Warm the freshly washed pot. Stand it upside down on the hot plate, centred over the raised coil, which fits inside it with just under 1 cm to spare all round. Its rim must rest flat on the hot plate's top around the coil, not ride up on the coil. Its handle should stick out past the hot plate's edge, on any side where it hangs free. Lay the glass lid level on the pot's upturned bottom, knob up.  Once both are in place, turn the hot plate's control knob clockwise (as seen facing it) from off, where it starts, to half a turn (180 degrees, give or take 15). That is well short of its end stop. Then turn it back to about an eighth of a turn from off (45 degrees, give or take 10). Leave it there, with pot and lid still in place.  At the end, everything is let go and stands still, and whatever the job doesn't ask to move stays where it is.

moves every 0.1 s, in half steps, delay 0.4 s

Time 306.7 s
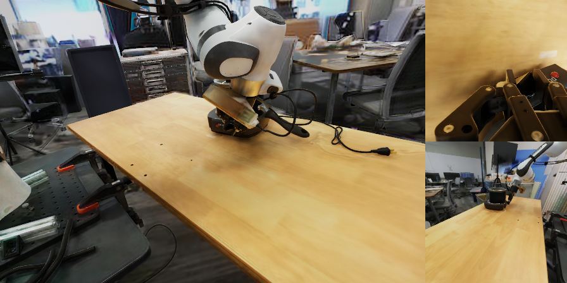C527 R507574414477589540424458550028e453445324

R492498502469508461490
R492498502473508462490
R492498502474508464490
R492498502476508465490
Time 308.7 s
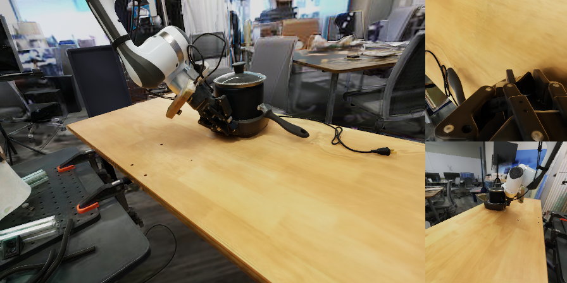C527 R509573412566570474441570540028e410435395

R491498505482500472490
R489498505486500477490
R489498505489500480490
R489500505489500482490
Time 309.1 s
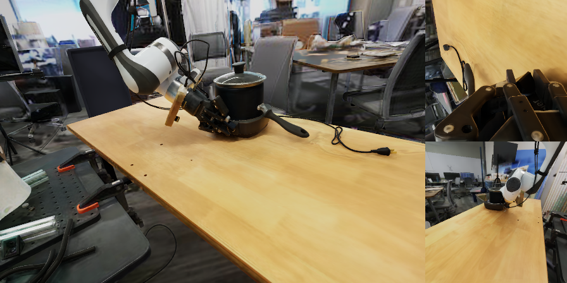C527 R509573412576555466454583532028e403441402

R489500505491502484490
R489500505493502488490
R489500505495502489490
R489500505496502493490
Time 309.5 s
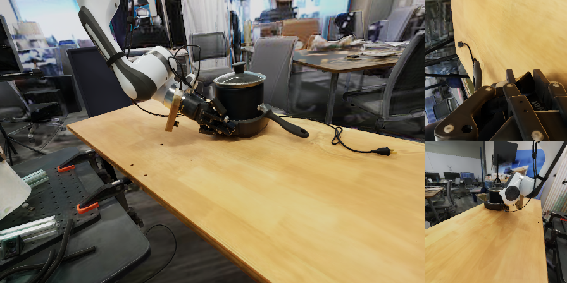C527 R509572412581545464462589526028e400445405

R489500505498502494490
R489502505498502494490
R489502505
R489502505
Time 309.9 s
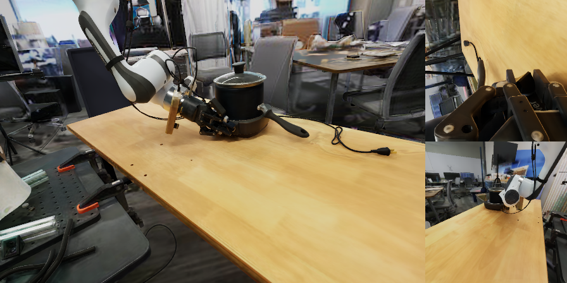C527 R509572412583541463466591523028e398447407

R489502505
R489502505
R489502505
R489502505
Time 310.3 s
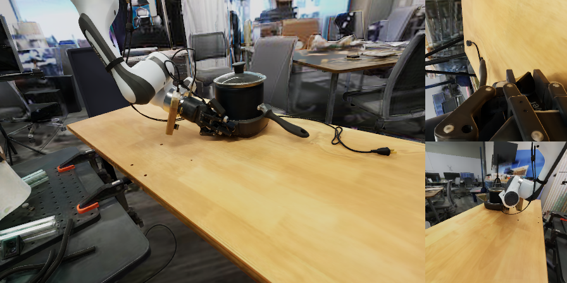C527 R509572412584538462468592522028e398448408

R489502505
R489502505
R489502505502500501525
R489502505502500501525
R479498506502500501525
R476488502502500501517
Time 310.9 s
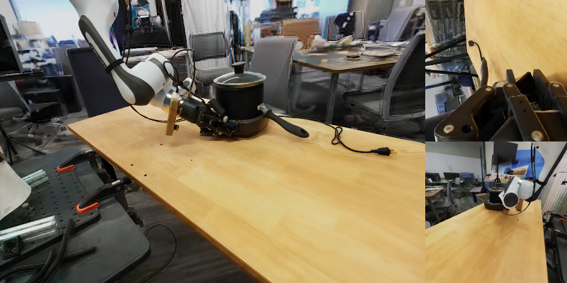C527 R509572412584537461469593521028e397449408

R459470494504502507507
R444452486507504511500
R442442476511506518500
R445438471515506525500
